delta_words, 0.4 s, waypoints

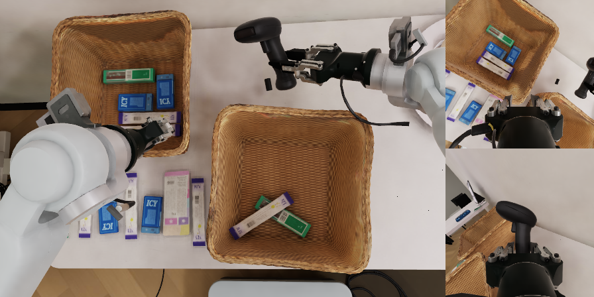R 35 725 288, -87 40 29, 48 52 71, 35. L -179 665 126, 14 95 28, 83 -26 49, 43. Camera 905, -10 98 15, 99 10 0

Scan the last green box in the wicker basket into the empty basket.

R right 0 tipaway 0 close 35 L right 62 near 64 tipaway 1 cw 25 tipleft 5 close 1
